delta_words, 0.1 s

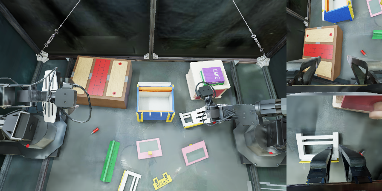R 252 766 250, -7 96 28, 97 0 24, 11. L -244 552 253, 43 83 36, -2 41 -91, 59. Camera 792, -1 91 42, 100 1 0

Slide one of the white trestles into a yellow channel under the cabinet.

R right 3 up 35 near 6 tipnear 4 cw 11 tipleft 1 close 11 L right 0
